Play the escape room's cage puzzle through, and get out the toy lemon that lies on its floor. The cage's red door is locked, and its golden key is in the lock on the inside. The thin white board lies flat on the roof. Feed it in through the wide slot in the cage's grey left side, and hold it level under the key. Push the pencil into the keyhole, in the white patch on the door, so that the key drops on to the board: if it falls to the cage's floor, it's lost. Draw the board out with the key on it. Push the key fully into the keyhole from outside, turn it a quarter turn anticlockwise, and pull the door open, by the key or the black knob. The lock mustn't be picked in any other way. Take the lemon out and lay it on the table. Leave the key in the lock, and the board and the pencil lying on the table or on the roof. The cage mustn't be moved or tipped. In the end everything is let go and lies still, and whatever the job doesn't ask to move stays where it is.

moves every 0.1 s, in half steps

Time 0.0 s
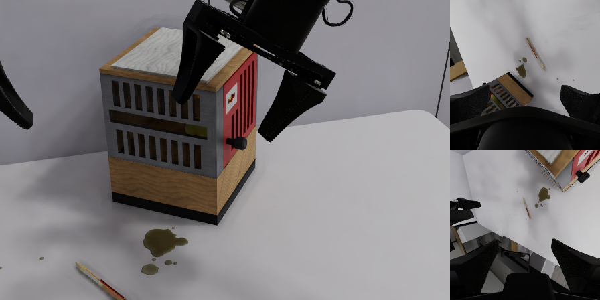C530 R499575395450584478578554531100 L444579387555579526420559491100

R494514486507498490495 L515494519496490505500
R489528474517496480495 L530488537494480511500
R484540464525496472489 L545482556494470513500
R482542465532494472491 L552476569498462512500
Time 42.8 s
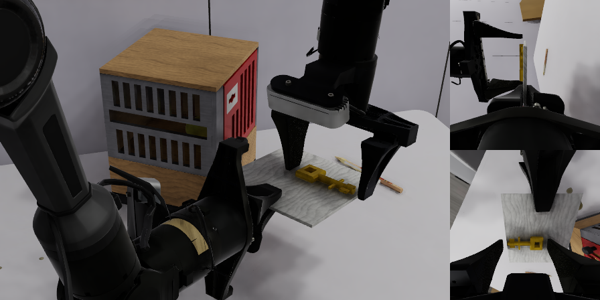C530 R526597402491599490424500564083 L512596395560514579492599489004

R500508500
R500504500
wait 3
R503506499
R503510499
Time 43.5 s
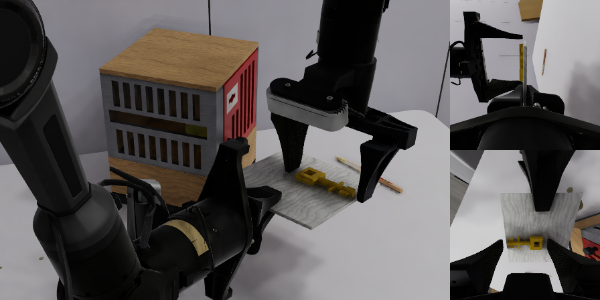C530 R526598402491599490424500565083 L512597395560514579491599489004

R503508499
R503506499 L500494500
L502494501
L501494503
L501494503
L500494500
L502494501
L502494501
L501492503
L502492501
L500494500
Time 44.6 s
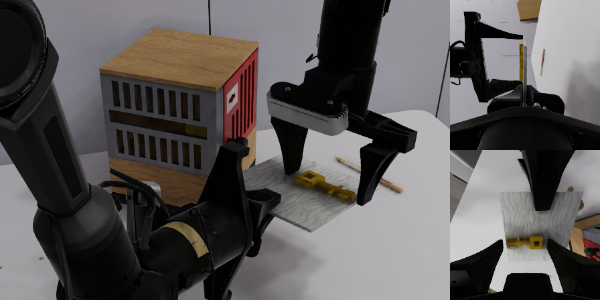C530 R526599402491599491424499565083 L512597395560515579491599488004

L500492500
L502492501
R500500500500502500495 L499494502
R500500500500502500495 L500494500
R500500500498502499490 L502492501
R501500498498500499490 L499492502
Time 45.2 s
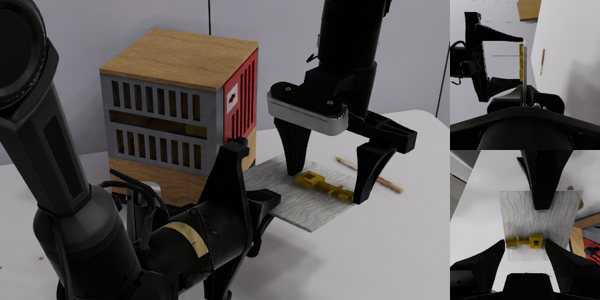C530 R527599402491599491424499565074 L511597395560515579491599488004

R501500498498500499490 L499492502
R499498497500500500490 L502492501
R498498499500500500490 L504492499
R496496499500500500490 L505490497
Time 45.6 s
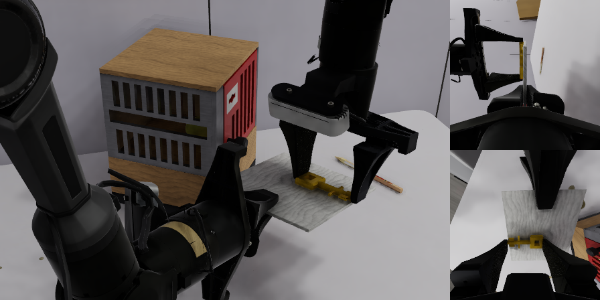C530 R527599402491599490424500565065 L511598395559516579491599487004

R498496499500500500495 L504490499
R498498499500500500495 L504492499
R499486502500500500495 L504492499
R501476503500500500505 L504492499
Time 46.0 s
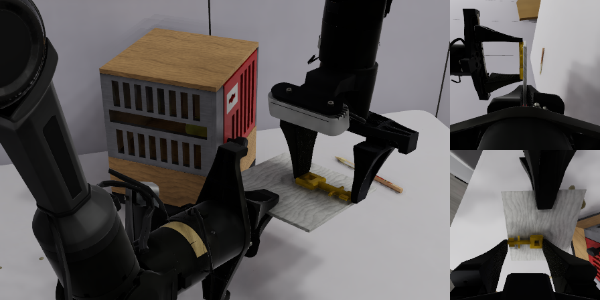C530 R527599402492599489424501565065 L511597395559515579491599488004

R503466503 L503492499
R503462505 L499494502
R503468505 L497498501
R503474505 L496502501
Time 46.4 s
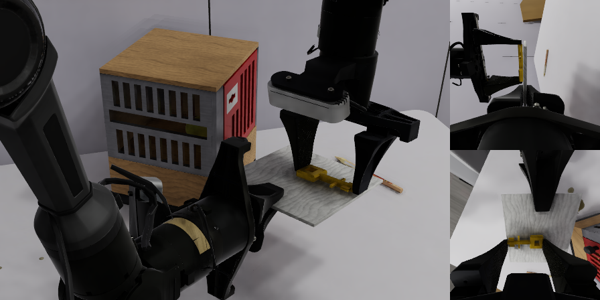C530 R527596401492599488424502565065 L512596395560513579492599490004

R502480507 L496506501
R502482507 L496506501
R502482507505500504500 L496506501
R502482507505500504500 L496506501
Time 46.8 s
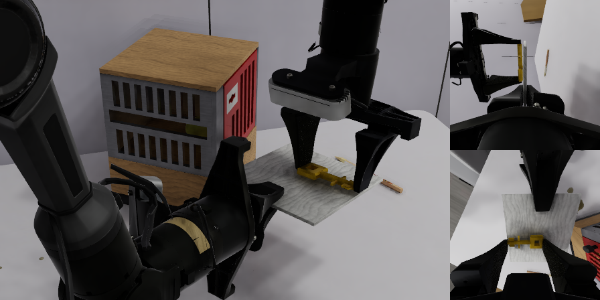C530 R527596402492599488424502565065 L512595395560512579492599490004

R500486506 L496508501
R499492504 L496508501
R499496502 L496508499
L498508499
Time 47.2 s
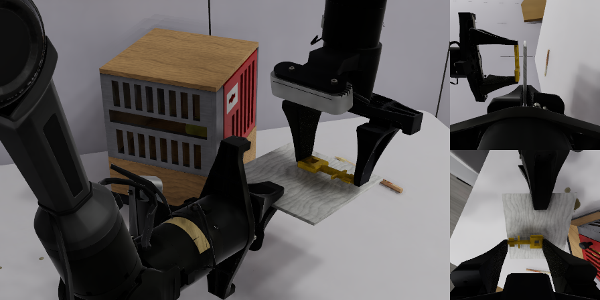C530 R527594402491599490424500565065 L512595395560512579492599490004

L498506499
L498506499
L498506499
R500492506502514501500 L498506499
R500484513504528501500 L498506499
R500478519506542502500 L498506499
R501476523506550502500 L498506499
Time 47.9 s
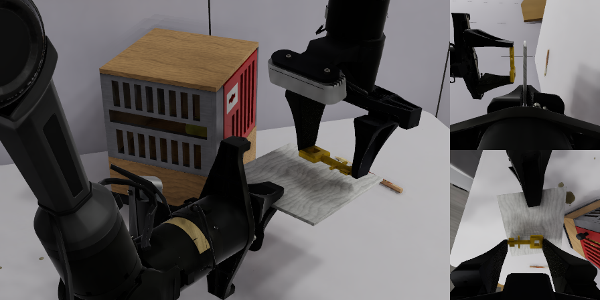C530 R527592404489599493434498575065 L512595395560512579492599490004

R500478525506552502500 L483488480
R502478528506552502500 L466472462
R502486521506536502500 L470472468
R502488521506532502500 L470454468
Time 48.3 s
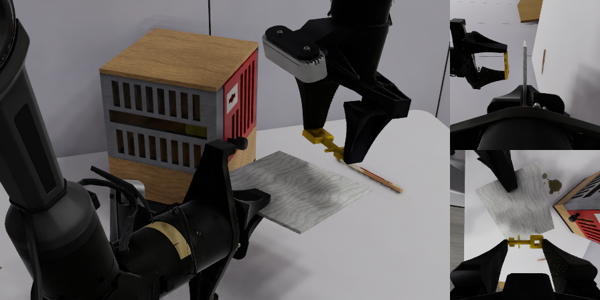C530 R528589406487599497455497589065 L508594390560516578490599488004

R500490521506532502500 L469438465505498497498
R499490523506532502500 L467436464506496495498
R499490523506534502500 L470428469508494494498
R500490525506536502500 L472422475509490490498
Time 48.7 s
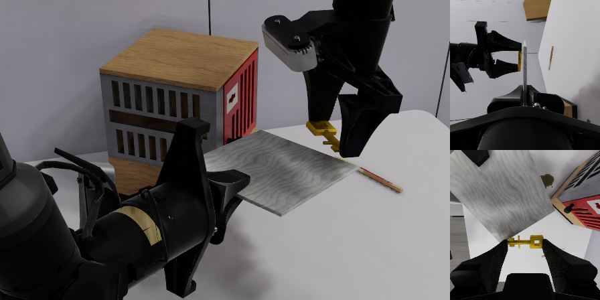C530 R528587408487599499470497595065 L502584384558513580491599490004

R500490525506534502500 L478420476511490491498
R502494528504536501500 L471416499514486488498
R502494528503538503500 L460420519514482488498
R500496525503534503500 L461440525509484490498
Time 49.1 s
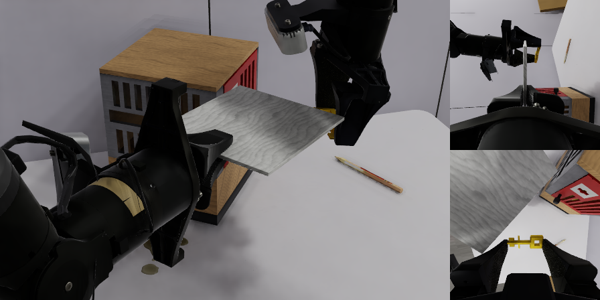C530 R529585411487599503489496599065 L498573384554504584497600497004

R499500523503536503500 L453460542506484494498
R495504522501536503500 L445476560504482495498
R495504522501534503500 L451490562501484496498
R496504526501534503500 L457500564499486497498
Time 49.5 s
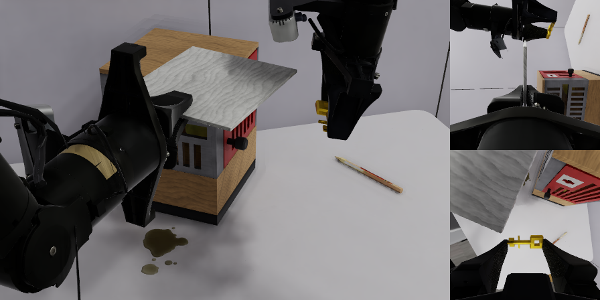C530 R528584413486599505507496600065 L489567392544499590500600502004

R500506527501536503500 L457510568496488499498
R500508527502534501500 L464514562494490498498
R500510527501536503500 L466518567494490500498
R499512529499540502500 L469524572492492499498
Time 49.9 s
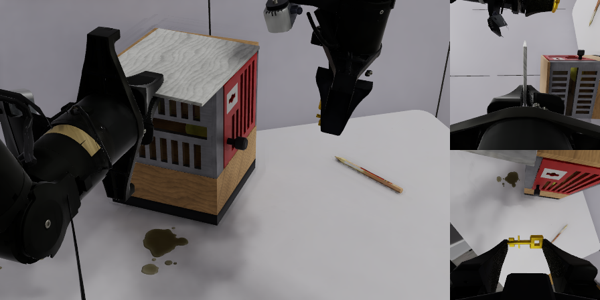C530 R529584415486599506526497597065 L481567403537495593501600505004

R498512527499534502500 L479526560491494501498
R497512529499538502500 L485532567489496501498
R499514531499542502500 L491538575487496502498
R500518534499548502500 L498544585485498502498
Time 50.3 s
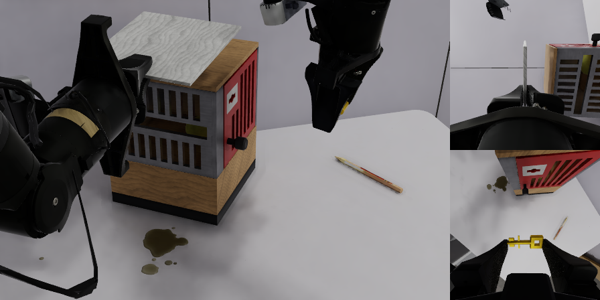C530 R529585418487599507546500589065 L478566414533491594502600509004

R501520536499552502500 L499552590482498505498
R501522536499552502500 L503564578477498505498
R501524536497552501500 L506574567475500507498
R499526535497550501500 L506576546475500505498
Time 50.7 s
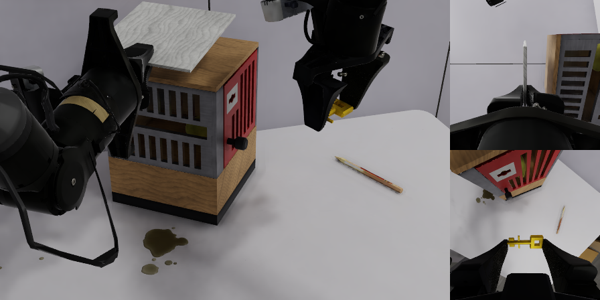C530 R529588421489599508569502573065 L478569425531489594503599511004

R499528535497550503500 L507578530475502505498
R500530534497552501500 L507566517475502505498
R502532534497552501500 L507552513477502505498
R502534534497552501500 L505540510480502504498
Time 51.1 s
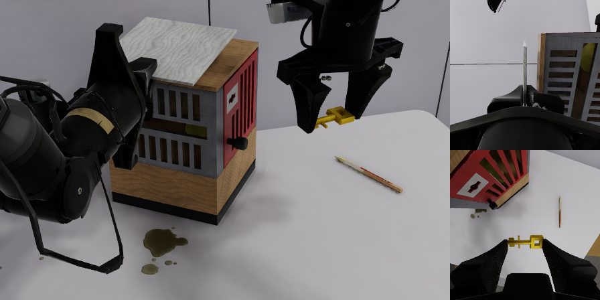C530 R530592425491599507586504551065 L478573427531491595502600509004

R501536536497550501500 L506538508480502504498
R501540536497550501500 L504540508480502504524
R499542535496550499500 L504540508480502504524
R502544534496550499500 L504540508480502504516
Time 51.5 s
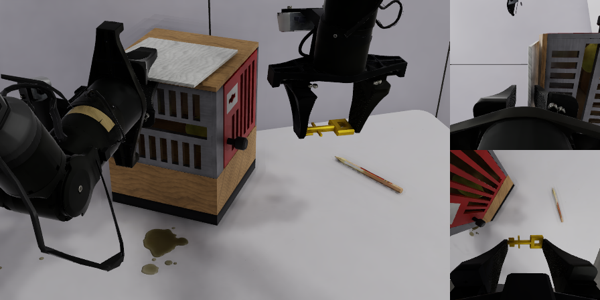C530 R530597429493600505597505525065 L478573428531491595503600508025

R502546534496552499500 L503540505480500504500
R502548532496552499500 L501536503484500505500
R502550532498550499500 L502528501486500504500
R502552532499550497500 L495518484491500503500
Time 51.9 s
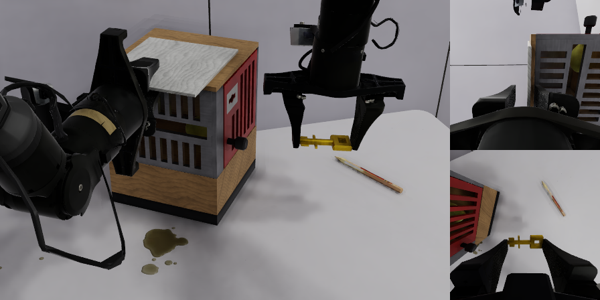C530 R530604432495600503600505497065 L478577428532498595501600502026

R502554534499550497500 L487510467493500502500
R502556534499550497500 L480504452
R502560532497550497500 L478494445
R502560532499550497500 L478488445
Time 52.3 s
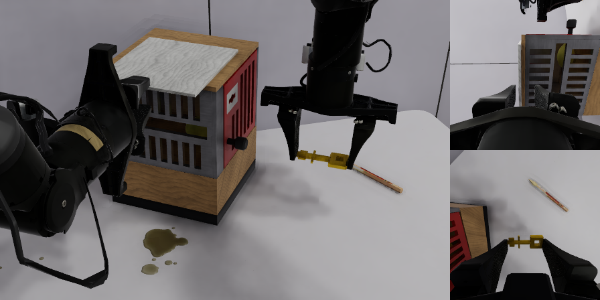C530 R531612435498600500595502470065 L476580421532503595500600497026

R503556530499546497500 L480486450502500501500
R503544524501534498500 L485486462
R502538520501524498500 L491486476
R501536517503516499500 L495488488
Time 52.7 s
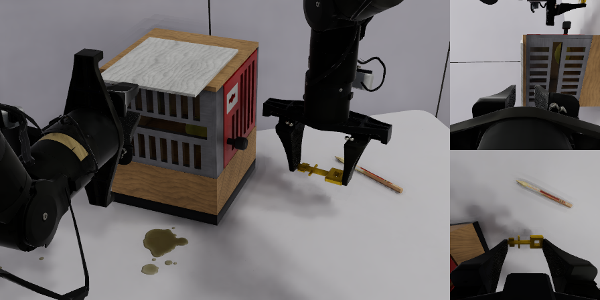C530 R531618438499600499588500453065 L474579416532503595499600497026

R502534515503512497500 L498488493
R502532513503510497500 L498490493
R502524513503506499500 L498490493
R501524511 L498490493
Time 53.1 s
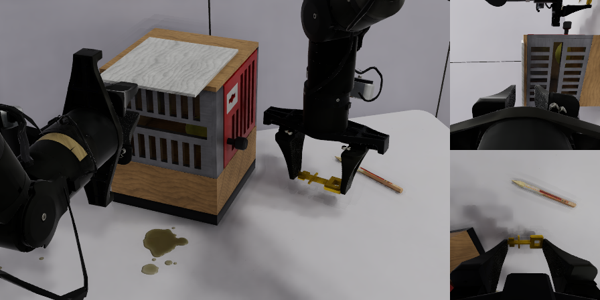C530 R531622438500600498586499449065 L474579416532503595499600497026

R499524510 L497492495
R499528508 L499494497
R500524506
R500520506
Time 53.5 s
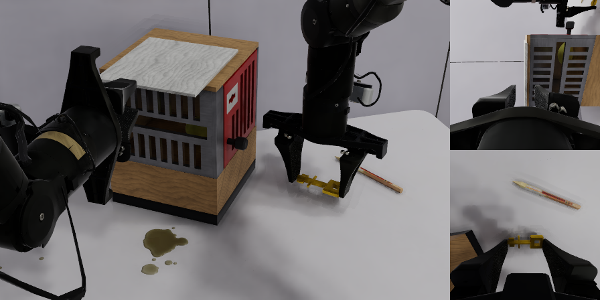C530 R531623439500600499586500449065 L473578415532502595500600498026

R501516504
R501514503
R501514504
R501514504503500499517
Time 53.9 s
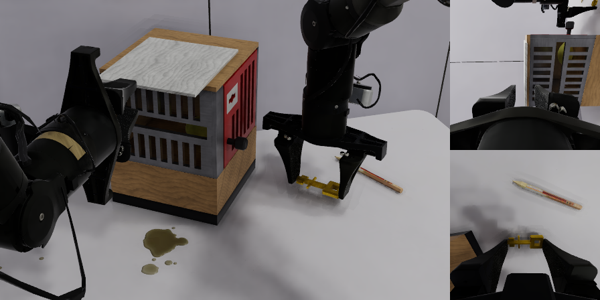C530 R531624439500600499586500449068 L473578415532502595500600498026

R501512503503500499517
R502508501501500498510
R503504499
R501502496
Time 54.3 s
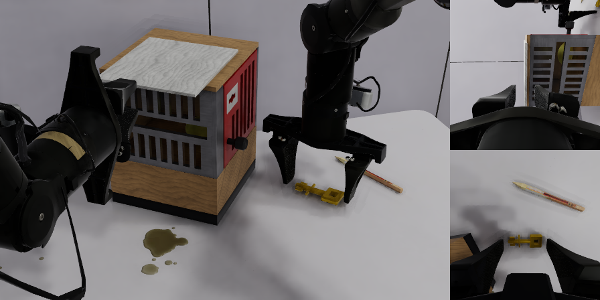C530 R531625440500600500586500448081 L473578415532502595500600498026

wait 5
R501476498503498499500
R503450499504494499500
R501450503516482497500
R501458503523472495500
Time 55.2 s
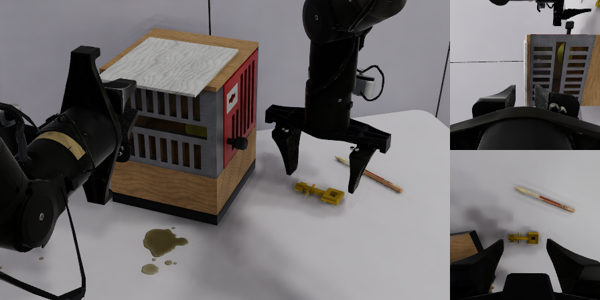C530 R532621439502600504587500452081 L473578415532502595500600498026

R501474503530462493495
R498482508533458494495
R496482511535456496493
R494480513535456496500
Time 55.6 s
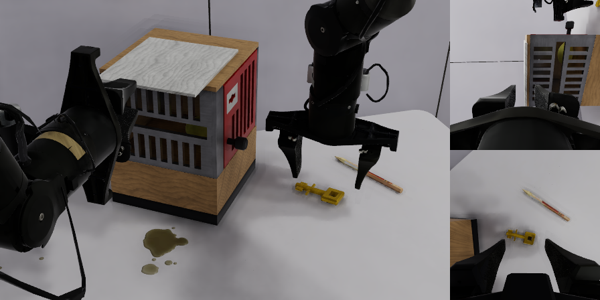C530 R534620439504598519596501472074 L473578415532502595500600498026

R494478513534456498495
R492478512534454498500
R492478512534454500495
R490480512532454499500
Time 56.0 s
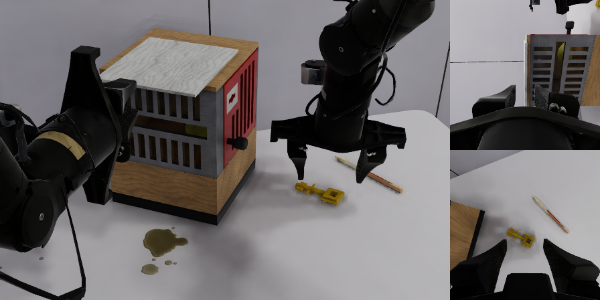C530 R534619439499594534600502496068 L473578415532502595500600498026

R490480512531454501495
R491480510531452501500
R491480510532452504494
R494480511532454506500
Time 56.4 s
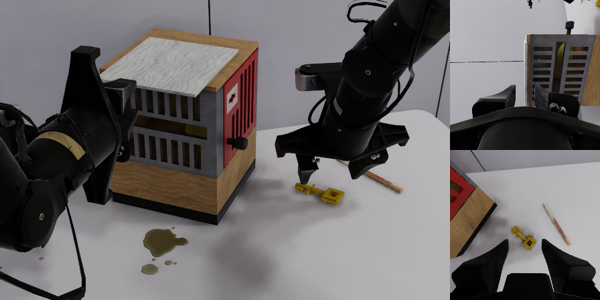C530 R533618438489588545598501522062 L473578415532502595500600498026

R496480511531454508494
R494480511529454507500
R493480508531454510494
R493482508530454512495
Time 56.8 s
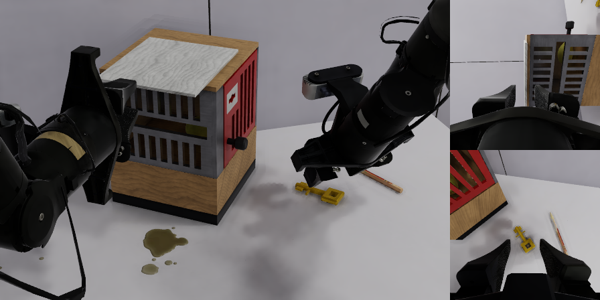C530 R533618438473581551589500546054 L473578415532502595500600498026

R493482508531454514493
R493484508528458517500
R492490504528456519500
R494496500525456520500
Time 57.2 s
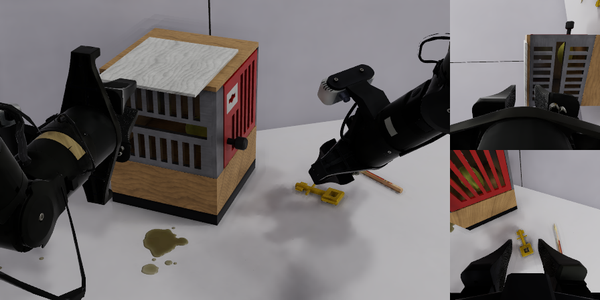C530 R533617439454571553576500565049 L473578415532502595500600498026

R494498498524456522500
R494498498526458525500
R494498498525460527500
R494496500525462527500
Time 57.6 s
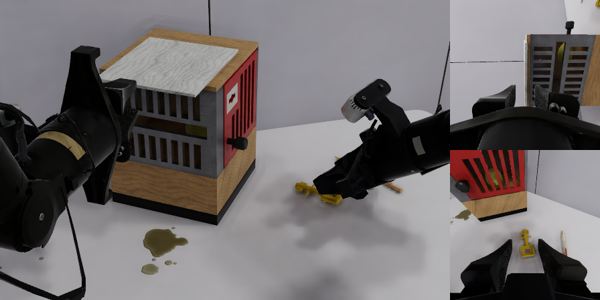C530 R533619438434558548559502580049 L473578415532502595500600498026

R494490505519474521500
R496486507513486512500
R496486507508494507500
R499488510507498504500
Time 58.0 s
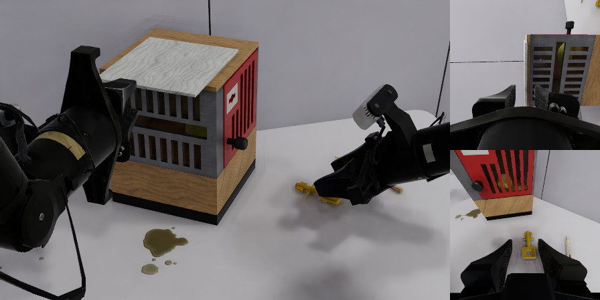C530 R532619437426552544552502585049 L473578415532502595500600498026

R499490510506500502500
R501490511
R499490510
R500492506
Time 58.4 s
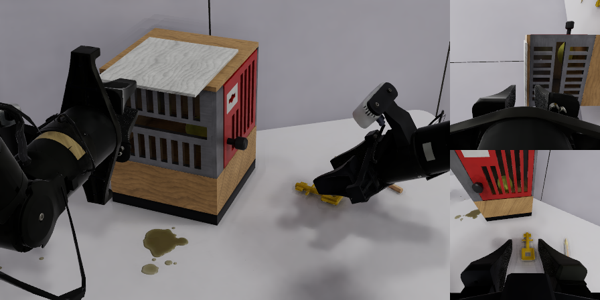C530 R532618438426551544552501586049 L473578415532502595500600498026

R501494504
R501498503
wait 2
R503510503
R506520506
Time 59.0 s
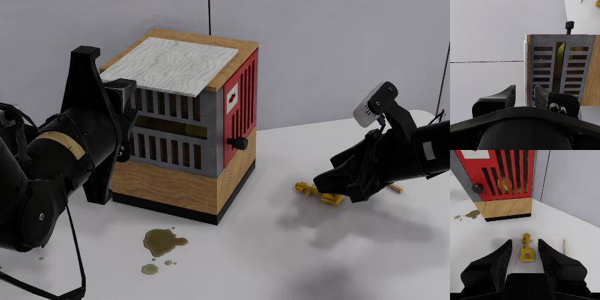C530 R532618438426550545552500586049 L473578415532502595500600498026

R506522506
R505524504499500502495
R504522501499500502495
R502520501
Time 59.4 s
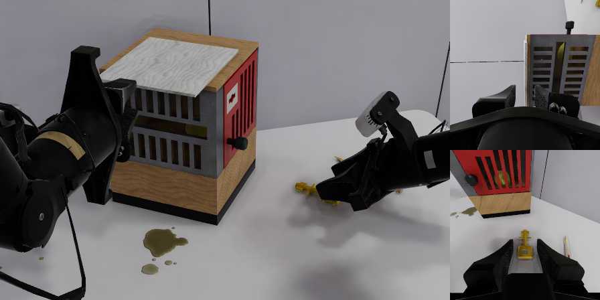C530 R533621439425550545551500586044 L473578415532502595500600498026

R500520500
R499520502
R499520502
R500514500
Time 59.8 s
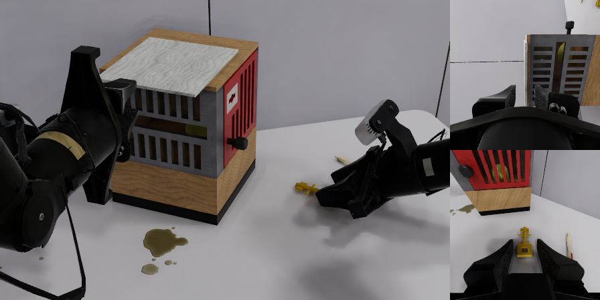C530 R533624439426550545552500586044 L473578415532502595500600498026

R500508500
R500504500
R500504500
R501504498
R501504498
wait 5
R498500499500500500495
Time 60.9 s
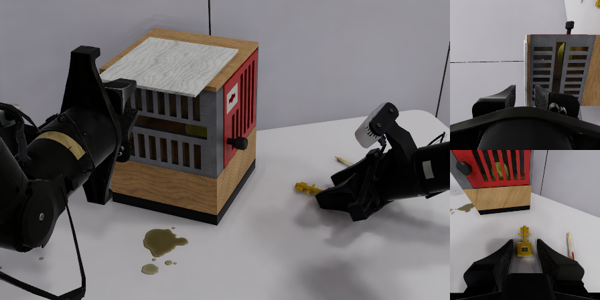C530 R533625439425549545552500586043 L473578415532502595500600498026

R498500499500500500495
R498500499500500500492
R499500497500500500492
R499500497500500500492
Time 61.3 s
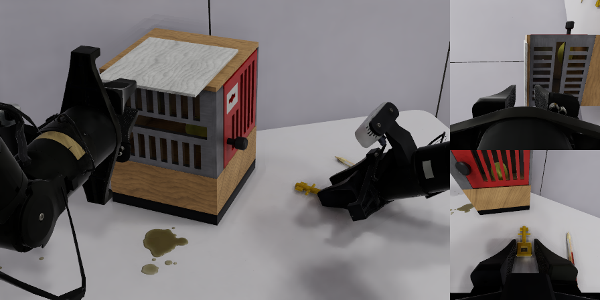C530 R533625439426549545552500585032 L473578415532502595500600498026

R499502497500500500492
R499502497500500500492
R499502497500500500492
R499502497498500499495
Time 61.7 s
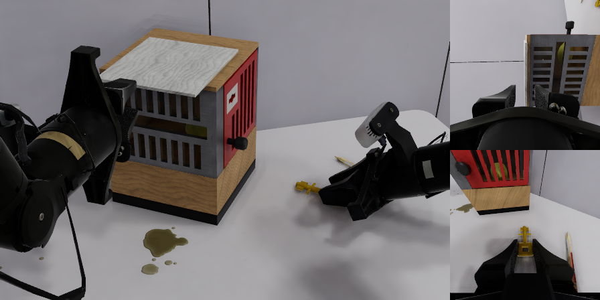C530 R533625440426549546552500585027 L473578415532502595500600498026

R499502497498500499495
R497474495498498499506
R495446494
R485414481500492500500
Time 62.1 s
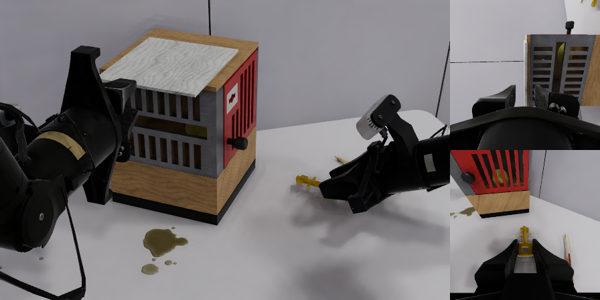C530 R533620439425549546552501585027 L473578415532502595500600498026

R476394471501488498500
R467386458499484496500
R459384451499482496500
R457386449499482496500
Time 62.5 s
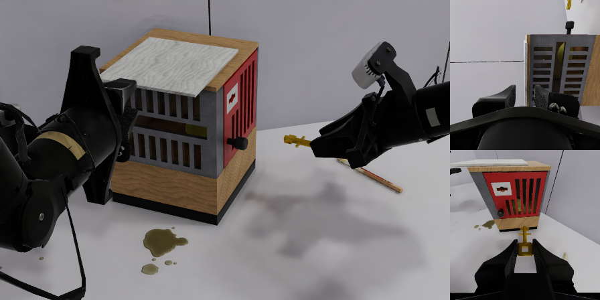C530 R527601433421548539545500590027 L473578415532502595500600498026

R457390449499482496500
R460420466499488496500
R467450485499492496500
R472470504
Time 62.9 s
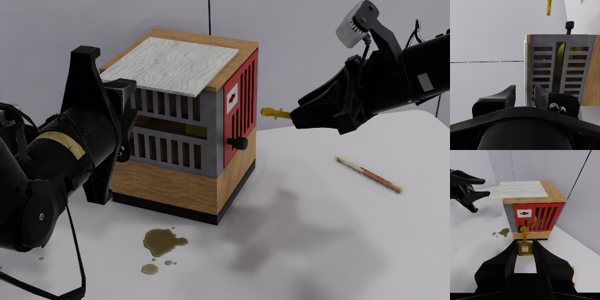C530 R520589427418548531537502593027 L473578415532502595500600498026

R480478510
R483482514
R485486514505502497500
R486488517505502497500
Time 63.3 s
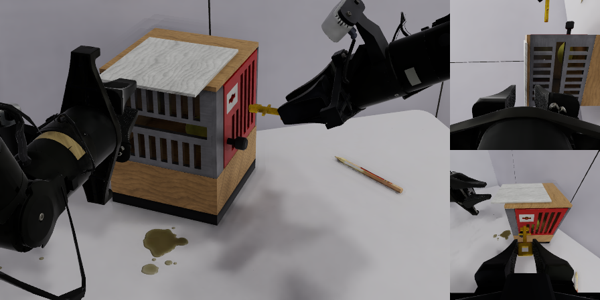C530 R517588427418549530536502593027 L473578415532502595500600498026

R486488519
R486490519
R488492517
R495494517
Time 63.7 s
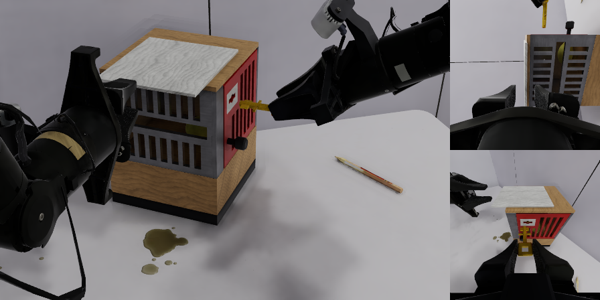C530 R514587428418549530535500594027 L473578415532502595500600498026

R499496516
R502496515
R502496515
R502496515
R502496515
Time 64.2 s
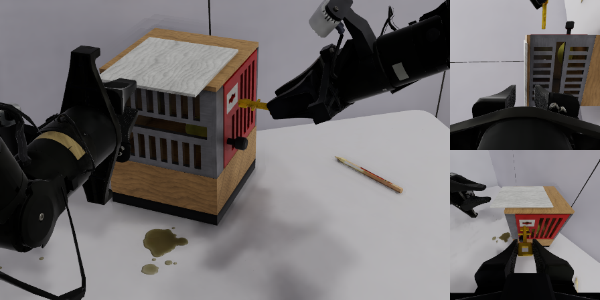C530 R514587429419549531536500593027 L473578415532502595500600498026

R503496511
R502498507
hold
hold
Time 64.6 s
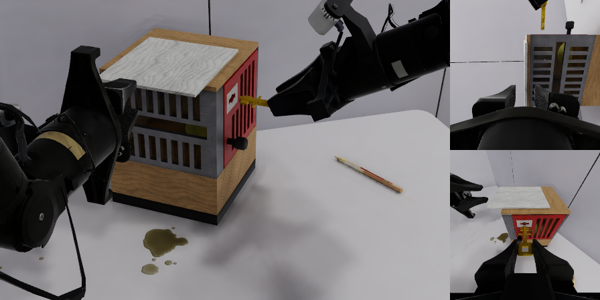C530 R514587430419549533537499593027 L473578415532502595500600498026

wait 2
R497500501
R493498502
R491498503498502499500
R489498503
R491500503
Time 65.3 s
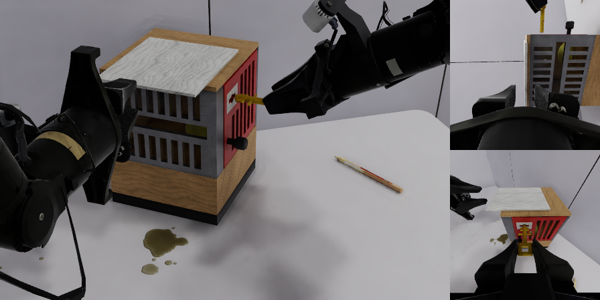C530 R513586430420550533538500593027 L473578415532502595499600498026

R491500501
R493500502
R493500502
R494502500
